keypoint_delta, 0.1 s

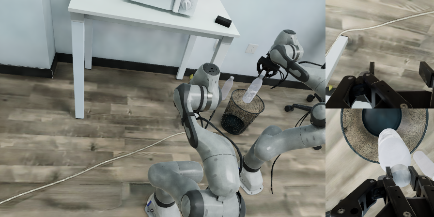R 844 853 1273, 7 99 9, -77 0 63, 29. L 295 837 872, -2 95 32, -95 8 -29, 70. Camera 1301, 15 70 70, 98 -22 0

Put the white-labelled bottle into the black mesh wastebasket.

R497517501476501519522501482 L500500500504500501495500499
